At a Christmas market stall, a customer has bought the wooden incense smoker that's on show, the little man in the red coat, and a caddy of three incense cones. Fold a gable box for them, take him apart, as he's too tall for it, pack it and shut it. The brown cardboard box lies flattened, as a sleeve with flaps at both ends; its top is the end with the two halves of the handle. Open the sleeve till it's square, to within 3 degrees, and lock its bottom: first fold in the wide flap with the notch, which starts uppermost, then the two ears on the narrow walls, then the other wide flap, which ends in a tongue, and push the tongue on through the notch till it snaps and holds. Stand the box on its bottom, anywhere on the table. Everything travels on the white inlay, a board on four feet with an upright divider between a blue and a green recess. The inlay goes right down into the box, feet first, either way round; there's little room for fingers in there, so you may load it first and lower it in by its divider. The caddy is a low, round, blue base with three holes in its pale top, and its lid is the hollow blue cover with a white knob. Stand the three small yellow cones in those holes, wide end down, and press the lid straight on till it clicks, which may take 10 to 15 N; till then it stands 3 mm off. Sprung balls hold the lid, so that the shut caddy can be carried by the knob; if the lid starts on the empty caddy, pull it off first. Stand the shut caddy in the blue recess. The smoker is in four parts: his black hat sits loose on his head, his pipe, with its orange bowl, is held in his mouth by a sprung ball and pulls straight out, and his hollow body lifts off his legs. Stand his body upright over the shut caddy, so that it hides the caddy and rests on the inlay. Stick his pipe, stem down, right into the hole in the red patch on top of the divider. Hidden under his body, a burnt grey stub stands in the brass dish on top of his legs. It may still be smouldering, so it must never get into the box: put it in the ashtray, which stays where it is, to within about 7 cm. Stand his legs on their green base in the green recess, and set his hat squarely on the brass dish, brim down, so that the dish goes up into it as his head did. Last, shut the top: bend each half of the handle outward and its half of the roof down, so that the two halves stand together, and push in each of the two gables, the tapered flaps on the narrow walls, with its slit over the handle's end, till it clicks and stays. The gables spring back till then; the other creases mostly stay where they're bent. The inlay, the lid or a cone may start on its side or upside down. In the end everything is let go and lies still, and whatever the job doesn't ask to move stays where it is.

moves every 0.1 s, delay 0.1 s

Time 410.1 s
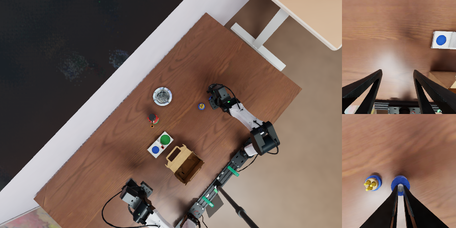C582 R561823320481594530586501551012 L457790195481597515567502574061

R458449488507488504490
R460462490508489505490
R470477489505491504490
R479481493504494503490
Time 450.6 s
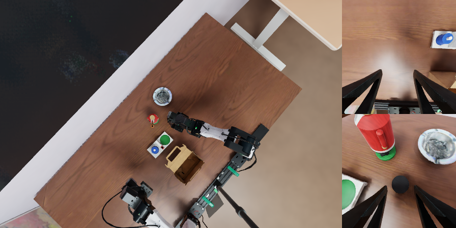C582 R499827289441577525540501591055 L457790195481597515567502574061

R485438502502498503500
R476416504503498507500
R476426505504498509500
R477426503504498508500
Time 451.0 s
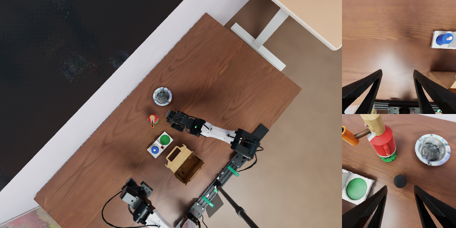C582 R498815289444580523541501591055 L457790195481597515567502574061

R476436498501497503500
R468433498501496503500
R461448498502496504505
R464476495501496501505
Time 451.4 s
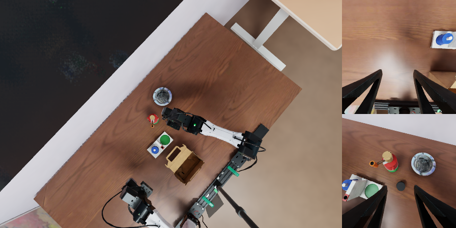C582 R492796290443579523539501592056 L457790195481597515567502574061

R473500494499496497500
R478503495499497496500
R480495497
R483489498
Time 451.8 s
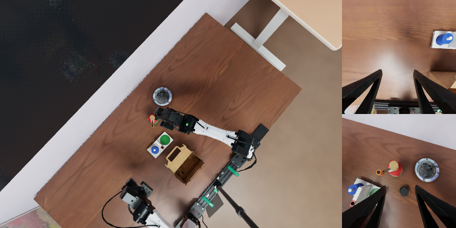C582 R485797289447582520537501593060 L457790195481597515567502574061

R486490497501498501500
R487495497
R485497497500498500500
R485498496500498499500
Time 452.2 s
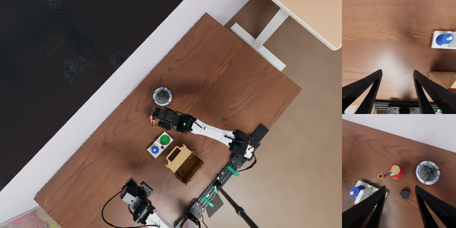C582 R482796289447582520536501593060 L457790195481597515567502574061

R486496497
R488494497
R491493497
R493493497
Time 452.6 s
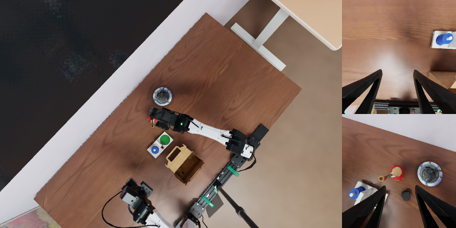C582 R480797289448583519536501593060 L457790195481597515567502574061

R493493497
R493493497
R493493497
R495495498
R497497499
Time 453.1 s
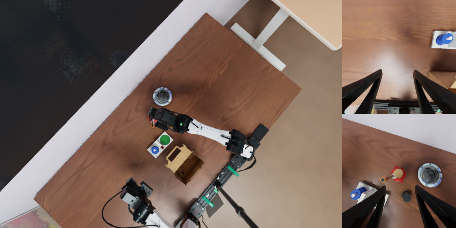C582 R478796288447583519535501594060 L457790195481597515567502574061

hold
hold
hold
hold
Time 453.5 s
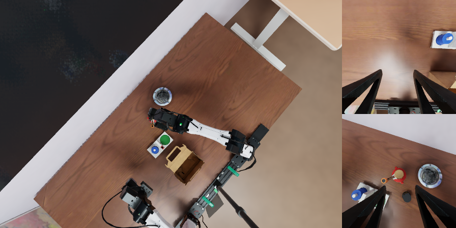C582 R478795288447583519535501594060 L457790195481597515567502574061

R498504500
R495508501
R491516502
R488519503
R488518503
R492511502
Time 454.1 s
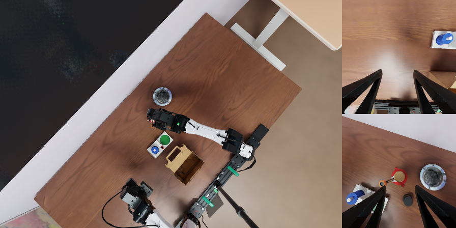C582 R476801289448583518535501594060 L457790195481597515567502574061

R492506503500500501491
R492504503500500502491
R492505503500500502495
R493507503
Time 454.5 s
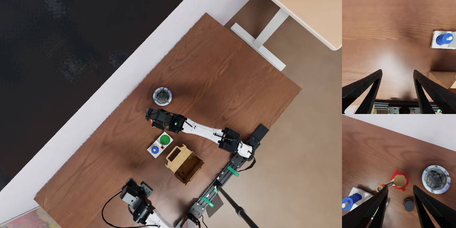C582 R474804289448583518534501594051 L457790195481597515567502574061

R493506503
R493505503
R493505503
R494503502
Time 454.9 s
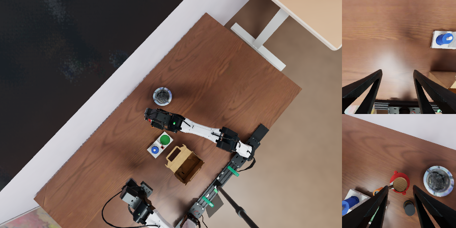C582 R472807290448584518534501594051 L457790195481597515567502574061

R496501502500500501490
R497499501500500502490
R498497501500500502495
R498498501
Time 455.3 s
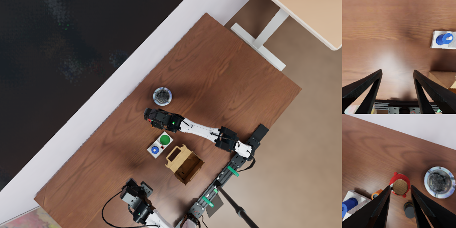C582 R471808290448583518534501594041 L457790195481597515567502574061

hold
hold
R500499500500500501478
R500500500500500500478
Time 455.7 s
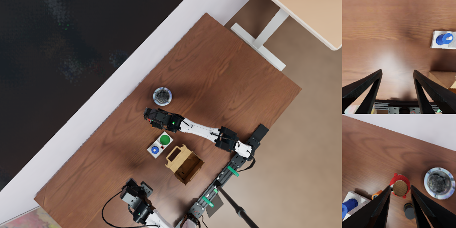C582 R471808290447583519534501594035 L457790195481597515567502574061

R501501500499500500489
R502501500499500500490
R501501499499500500490
R501501498
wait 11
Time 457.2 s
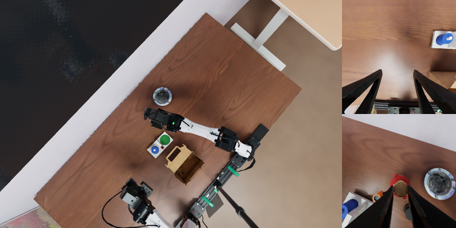C582 R470808290446582519535501594029 L457790195481597515567502574061

R501495500 L502501504501501500500
R501490500501500501490 L503501509503503501500
R501481499501499503490 L506502521508507503500
R501474499502499504490 L512503532511511504500
R500468500502500505490 L519502540514514504495
R499462500503500507490 L522500544516516504495
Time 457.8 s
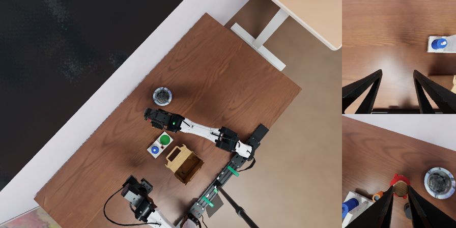C582 R471807290447583518535501594029 L457791202476594523571500571060

R498462501503500507490 L519500532512513502500
R501461503503501506490 L520500532512514502500
R504463504502502504490 L519500536514515503500
R503467504502502503490 L519500531511513502500
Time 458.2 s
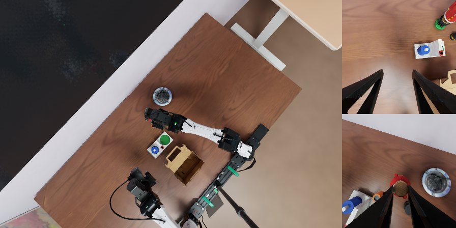C582 R472803289446582519535501594029 L460792214475588540579495561057

R512465512502504503490 L521501531511514502495
R522460520502507503490 L519500534513514504495
R523459522502508503490 L519500530511513503500
R523471521502508502490 L521501531511514502500
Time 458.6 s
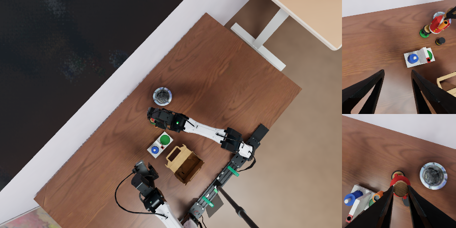C582 R478800291450584519538502593029 L463792225476580554586493550052

R520488517501507501490 L521501536513516504500
R516496512501506500490 L520504529510514502500
R509492511502505501490 L522510530508515501500
R502482511504503503490 L521512535510516502500
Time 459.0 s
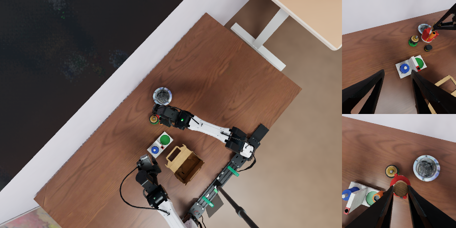C582 R484801293453586519543503590029 L467789236478570568592493538052

R499478510505502504490 L519513529508514501500
R499478510505502504490 L522514528507515501494
R499478510505502504490 L521512534510516502494
R499478510505502504490 L521511529508514502500
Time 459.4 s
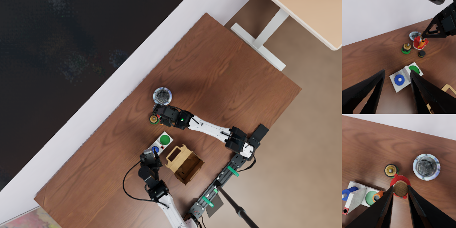C582 R485802294454587519543503590029 L470789247483558579596494526048

R499480509504502504490 L523516528507515501500
R498483507503501504490 L522513531508515502500
R497489504502501503490 L520512528507514502500
R497494502 L520513525506513502500
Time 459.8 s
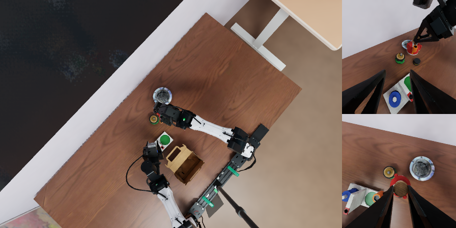C582 R485798296452585523545501589029 L473791257490548587599496513047

R497496501 L517507523507512503500
R497497500 L516506522506512502500
R498498500 L515506519505511502500
L513502518505509502500
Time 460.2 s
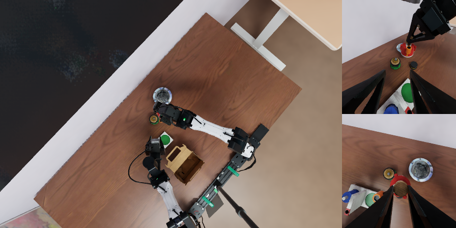C582 R485796296451584524545501589029 L477794264497541591600498504047

L510497515505508502500
L509496514504507502500
L508496514504506502500
L508497515505507503500
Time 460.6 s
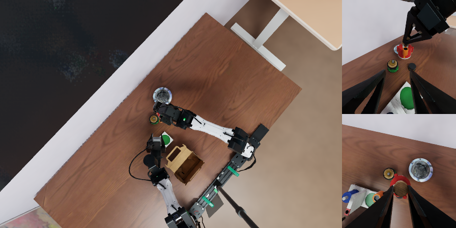C582 R485796296451584524545501589029 L478794267501538592600499499047

L508497515505507503500
L508498514504507502500
L508498512503506502500
L507497509502505502500
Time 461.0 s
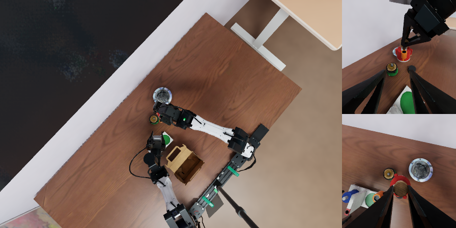C582 R485796296451584524545501589029 L479794270503535594600501496047

L506497507502504501500
L506497507502504501500
L506497507502504501500
L505497507502503501500
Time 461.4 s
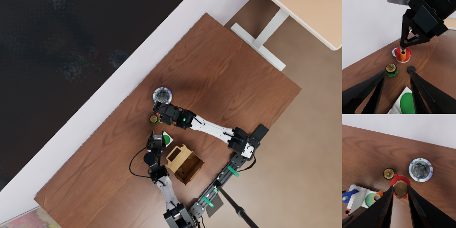C582 R485796296451584524545501589029 L480794270504534594600501495047

L504498505501503501500
L503499503
hold
hold
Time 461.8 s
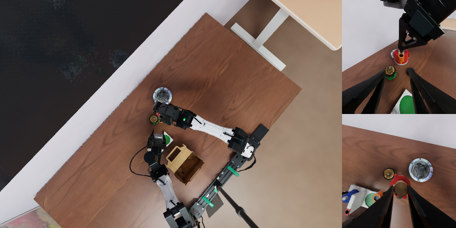C582 R485796296451584524545501589029 L481793272506533594600502492047

hold
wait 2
L501501503
L502501507499501499500
L503503514499502498500
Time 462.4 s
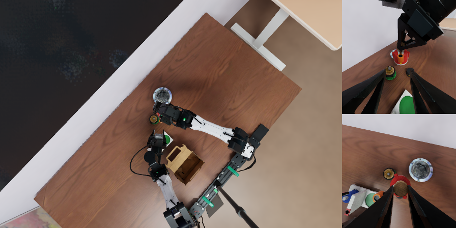C582 R485796296451584524545501589029 L481794272507533594600502491047

L504504518499502497500
L505505517498502497500
L504505514498501497488
L502503511499500498488
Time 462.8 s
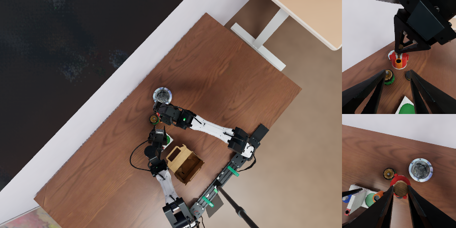C582 R485796296451584524545501589029 L483795278510534593599502488044

L501503509500499498494
L500504508
L499505508499498498500
L498503508499498498500
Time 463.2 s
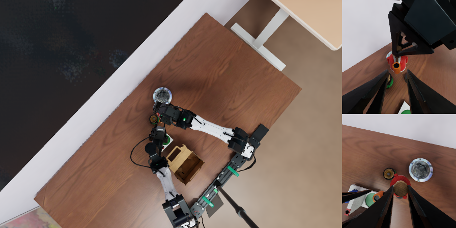C582 R485796296451584524545501589029 L484796282512534593599501487035

L498503507499498498500
L497503504499497498490
L497503501499497498490
L497503500499497498495
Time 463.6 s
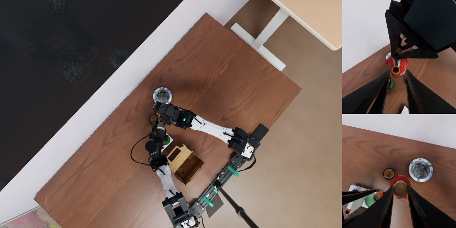C582 R485796296451584524545501589029 L484796284513534593599502486028

L496502500499497498500
L496502500499497498500
L497502500499497498500
L497502500499497498482
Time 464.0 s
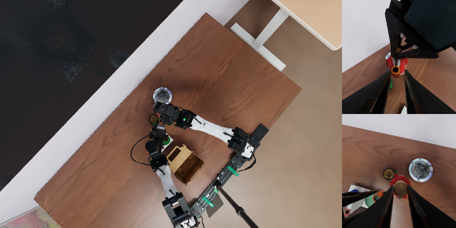C582 R485796296451584524545501589029 L484796284513534593599501486026

L497502500499497499482
L498501500499498499492
L499501500500499500493
L499501500500499500493
